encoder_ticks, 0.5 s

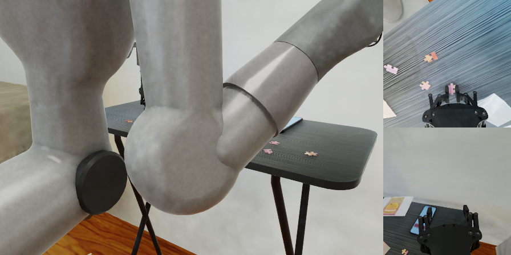R joints -5 8 34 -127 -2 49 52, 459 -315 232, 92 28 -26, 29 -96 -2, 70. L joints -101 38 127 -93 43 -53 -32, 402 205 19, 0 -1 -100, 44 90 -1, 13. Camera -292 -451 238, 78 56 -28, 58 -82 0
1996,2137,2438,605,2029,2602,2644,70,901,2478,3498,985,2537,1449,1684,13

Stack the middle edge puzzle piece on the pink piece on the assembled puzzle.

1996,2137,2438,605,2029,2602,2644,70,898,2343,3452,933,2070,1863,1378,6
